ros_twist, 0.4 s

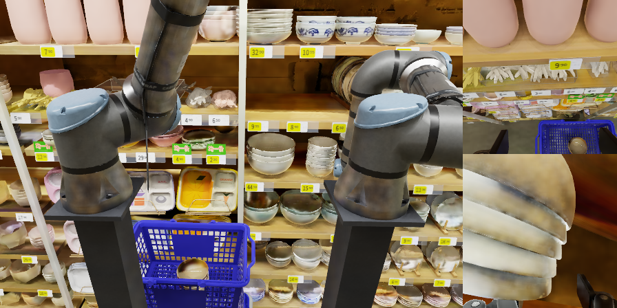R 704 -485 -140, 91 30 -27, -38 88 -29, 54. L 371 363 440, 49 2 -87, -2 -100 -3, 87. Camera -575 -18 399, 90 3 -44, 3 -100 0

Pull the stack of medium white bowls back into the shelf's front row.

right_twist: {linear: {x: -0.001, y: 0.000, z: 0.001}, angular: {x: 0.00, y: 0.00, z: 0.00}}
right_gripper: {position: 0.055}
left_twist: {linear: {x: 0.000, y: 0.000, z: 0.000}, angular: {x: 0.00, y: 0.00, z: 0.00}}
left_gripper: {position: 0.088}
